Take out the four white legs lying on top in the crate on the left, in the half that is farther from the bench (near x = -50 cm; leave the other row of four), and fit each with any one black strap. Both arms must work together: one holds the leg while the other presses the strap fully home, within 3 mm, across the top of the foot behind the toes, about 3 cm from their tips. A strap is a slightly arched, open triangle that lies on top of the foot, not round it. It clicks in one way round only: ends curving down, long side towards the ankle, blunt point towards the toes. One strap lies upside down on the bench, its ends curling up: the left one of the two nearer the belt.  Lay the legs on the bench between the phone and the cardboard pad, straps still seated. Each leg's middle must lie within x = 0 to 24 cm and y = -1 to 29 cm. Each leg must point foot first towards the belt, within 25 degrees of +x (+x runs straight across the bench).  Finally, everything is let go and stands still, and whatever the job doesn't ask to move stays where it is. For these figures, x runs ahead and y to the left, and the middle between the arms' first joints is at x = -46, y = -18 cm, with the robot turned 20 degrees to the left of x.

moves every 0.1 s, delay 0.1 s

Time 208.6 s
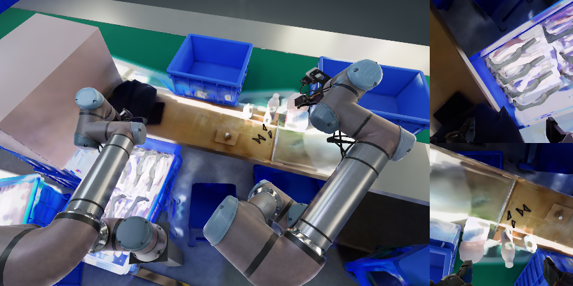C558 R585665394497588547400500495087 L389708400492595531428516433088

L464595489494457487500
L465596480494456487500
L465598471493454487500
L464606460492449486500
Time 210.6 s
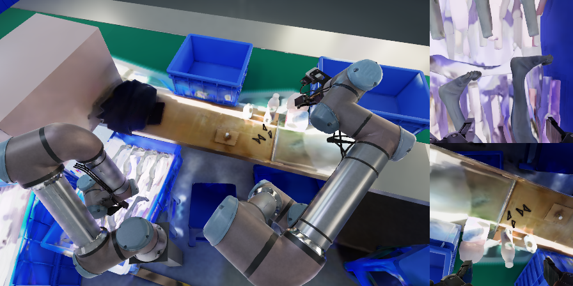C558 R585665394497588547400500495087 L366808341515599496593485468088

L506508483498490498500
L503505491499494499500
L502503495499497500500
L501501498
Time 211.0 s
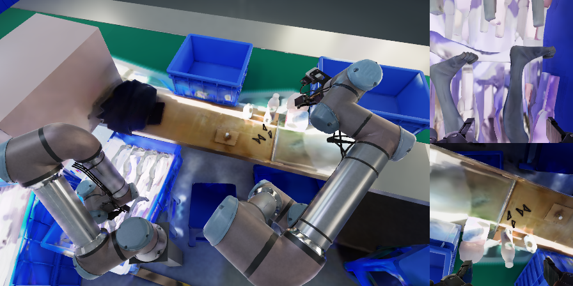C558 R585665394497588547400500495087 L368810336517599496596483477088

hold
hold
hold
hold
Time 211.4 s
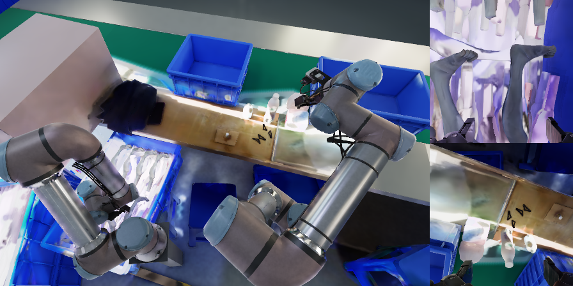C558 R585665394497588547400500495087 L368810336517598495596483479088

hold
R500500500500500500460 L503505500501500499468
R500500500500500500460 L506511499501500498468
R500500500500500500460 L507512499501500498468
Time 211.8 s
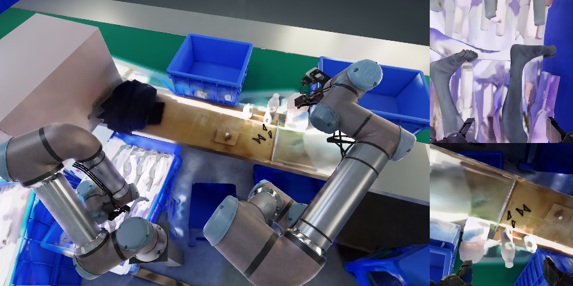C558 R585665394497588547400500495087 L368811336517599495596483479088

L509516498
R500500500500500500460 L510518498500501498478
R500500500500500500461 L509516499500501498492
R500500500500500500476 L508518499
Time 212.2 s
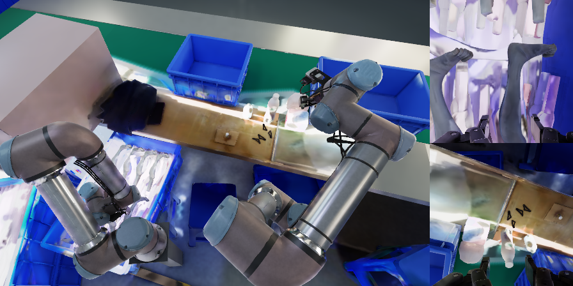C558 R585665394497588547400500495047 L370814335518598496596482479055

R500500500500500500477 L507519500
R500500500500500500480 L505519500
R500500500500500500491 L505520500
L504520500
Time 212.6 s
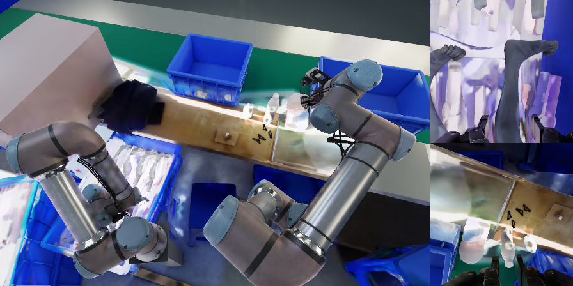C558 R585665394497588547400500495023 L372818335519598495596480478056

L504519500
L503518501
L503513501
L502509501
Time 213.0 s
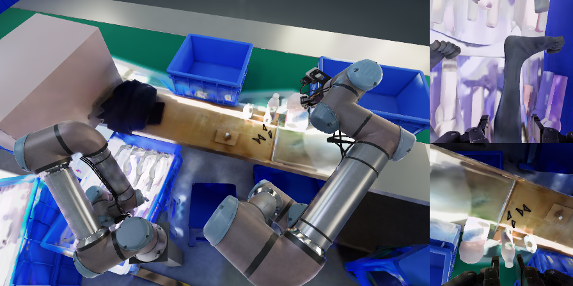C558 R585665394497588547400500495024 L373823334519598495596480478056

L501505501
L500503501
L500501501500500500464
L500501501500500500464
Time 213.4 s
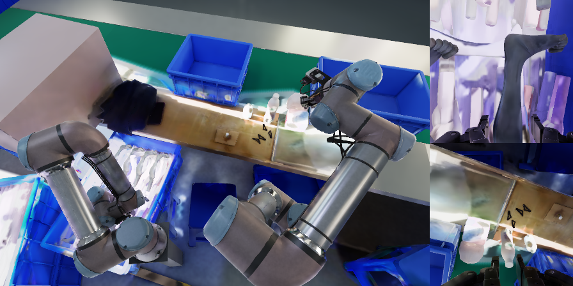C558 R585665394497588547400500495024 L373825334519598495596480478056

L500500501500500500464
hold
L500500500500500500474
L500500500500500500483
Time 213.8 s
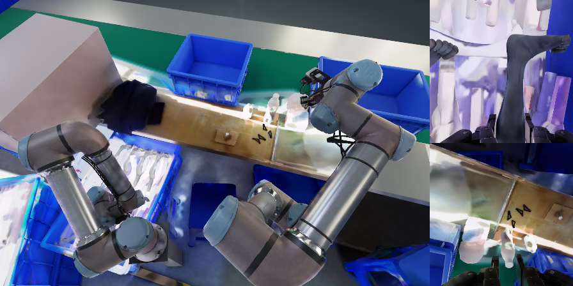C558 R585665394497588547400500495024 L373825335519598495596480478037

L500500500500500500483
L500500500500500500483
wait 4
L500494500
L500488500
L500482500
L500478500
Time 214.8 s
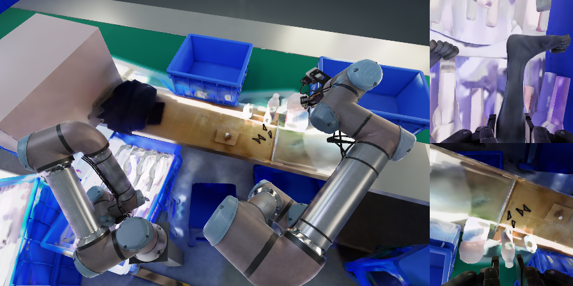C558 R585665394497588547400500495024 L373824335519598495596480478037

L500476499
L500475499
L500474499
L500476499
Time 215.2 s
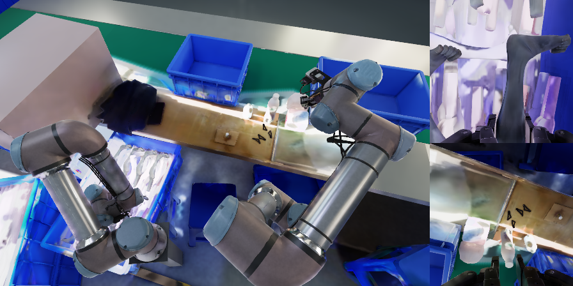C558 R585665394497588547400500495024 L373818335519598495596480478037

L500476500
L500476500
L500476500
L500475499
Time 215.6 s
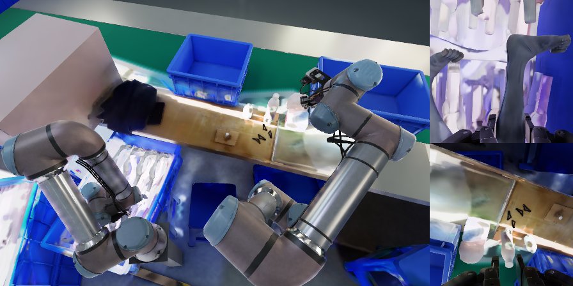C558 R585665394497588547400500495024 L373813335519598495596480478037

L501475499
L501475499
L501475499
L500477499
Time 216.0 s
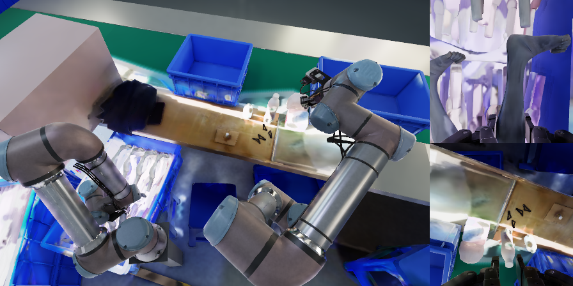C558 R585665394497588547400500495024 L373807335519598495596480478037

L502478502499498499490
L504479505498497499490
L506479508496496498490
L507479511496495498490
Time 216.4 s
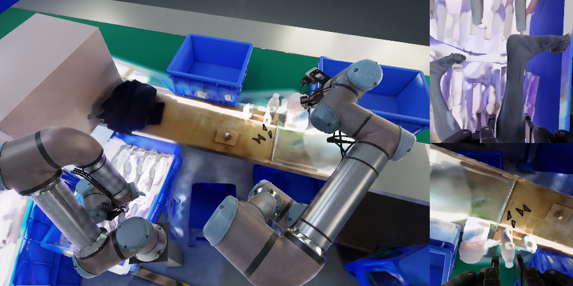C558 R585665394497588547400500495024 L373801335520598494596480479037

L507479513495495498490
L507479513495495498490
L507479513495494498490
L508479513495494498490
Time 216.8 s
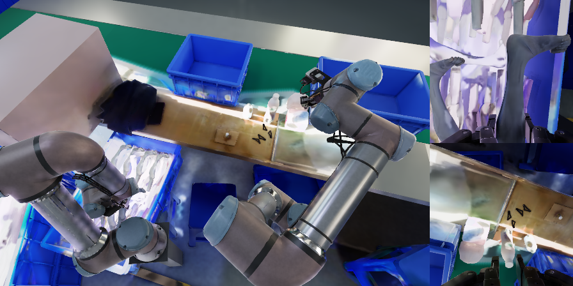C558 R585665394497588547400500495024 L375797338521597491596477484037

L506483510496495499490
L506483510496496499490
L506483511496496499490
L507482512496495498490
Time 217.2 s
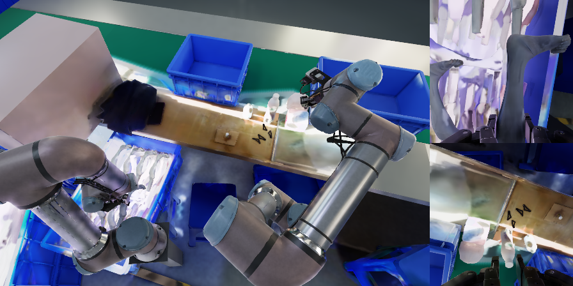C558 R585665394497588547400500495024 L377792340523597488596476489037

L507481512496495498490
L508480513495495498490
L508479513495495498490
L508479513495494498490
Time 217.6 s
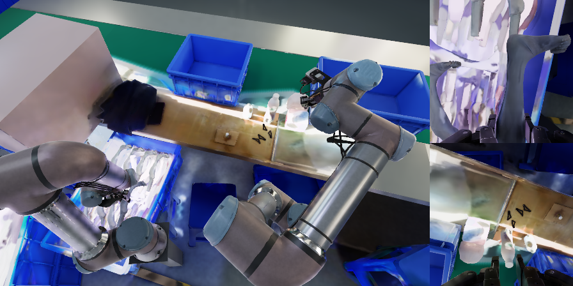C558 R585665394497588547400500495024 L379788343525596486596474494037

L508479513495494498490
L506483510496495498490
L506483510496496498490
L506483510496496498490
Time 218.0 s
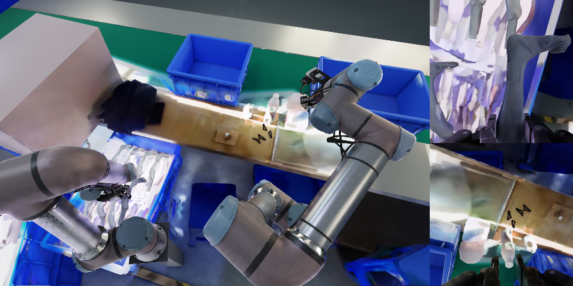C558 R585665394497588547400500495024 L381783346527595483596472500037

L506482511496495498490
L507481512496495498490
L507480513495495498490
L508479513495495498490
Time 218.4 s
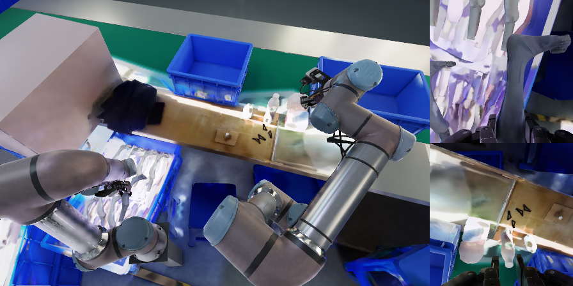C558 R585665394497588547400500495024 L382779348530594480596471504037

L508479513495494498490
L508479513495494498490
L506483511496495499490
L506484510496496499490
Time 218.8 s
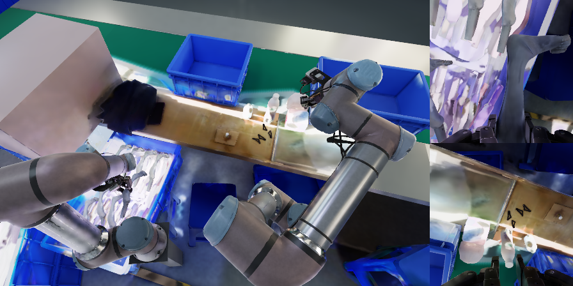C558 R585665394497588547400500495024 L384775351532592478595470510037

L505485509497496499490
L505486509497496499490
L505486509497496499490
L505487509497497499490
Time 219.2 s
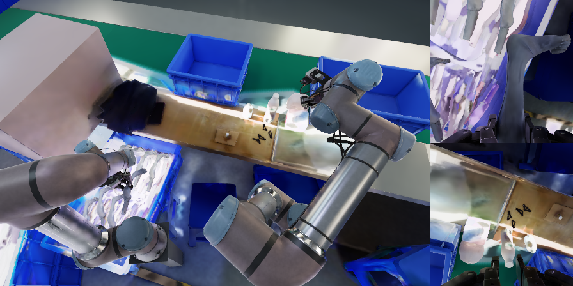C558 R585665394497588547400500495024 L386771353533591476594469514037

L504488508497497499490
L504489507498497499490
L504490507498497499490
L503490506498498499490
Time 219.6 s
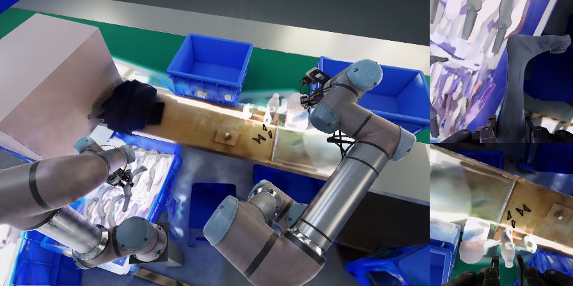C558 R585665394497588547400500495024 L387768355535590475593469518037

L503491506
L503492505498498499490
L502493505
L502493504
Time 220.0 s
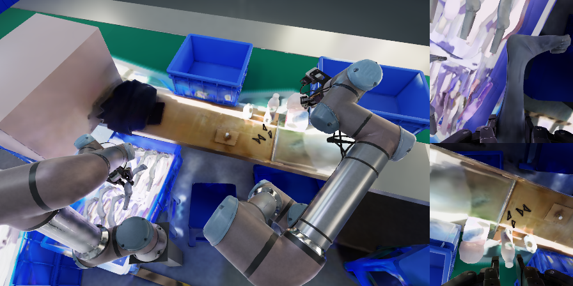C558 R585665394497588547400500495024 L388766356536589474593468520037

L502494504
L502494503499499500490
L502495503
L501495503499499500490
